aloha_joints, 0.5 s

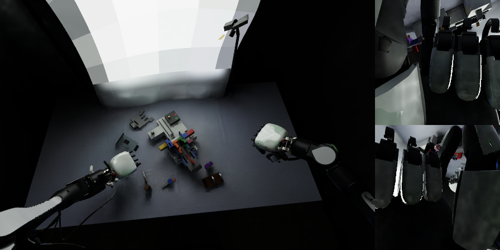R joints -15 -20 52 -121 30 44, 355 -313 196, -39 44 -81, -84 -53 12, 7, tips 51 89 62, 56 59 68, 21 75 0, 32 74 -16, 44 72 -32. L joints 61 -48 65 32 -41 55, 396 254 49, -16 -13 -98, 60 -80 1, 32, tips 37 -101 68, 39 -48 75, 15 -76 5, 30 -74 -7, 46 -73 -20. Camera 135 9 953, 45 -5 -89, -11 -99 0
[1.068, -0.843, 1.134, 0.550, -0.716, 0.965, 0.32, 0.037, -0.101, 0.068, 0.039, -0.048, 0.075, 0.015, -0.076, 0.005, 0.030, -0.074, -0.007, 0.046, -0.073, -0.020, -0.267, -0.356, 0.907, -2.110, 0.529, 0.774, 0.07, 0.051, 0.089, 0.062, 0.056, 0.059, 0.068, 0.021, 0.075, 0.000, 0.032, 0.074, -0.016, 0.044, 0.072, -0.032]

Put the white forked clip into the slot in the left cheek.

[1.146, -0.830, 0.920, 0.158, -0.696, 1.581, 0.38, 0.037, -0.101, 0.068, 0.039, -0.049, 0.074, 0.016, -0.076, 0.005, 0.030, -0.074, -0.007, 0.046, -0.073, -0.020, -0.267, -0.356, 0.907, -2.110, 0.529, 0.774, 0.05, 0.051, 0.089, 0.062, 0.056, 0.059, 0.068, 0.021, 0.075, 0.000, 0.032, 0.074, -0.016, 0.044, 0.072, -0.032]
